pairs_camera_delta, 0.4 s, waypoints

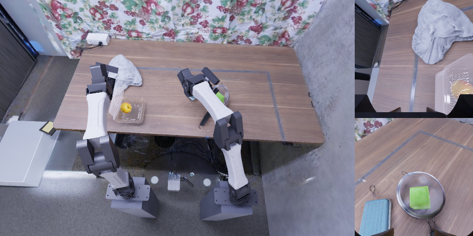R 147 -117 1035, 62 -13 77, 58 74 -34, 66. L -363 -107 941, -36 -21 91, 90 17 40, 41. Camera 981, 1 -49 -87

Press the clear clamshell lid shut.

R: position x=+0 y=+0 z=+0 grip=-1 | L: position x=+42 y=+22 z=+46 rotation rx=+1.3 ry=+15.9 rz=-5.8 grip=-1
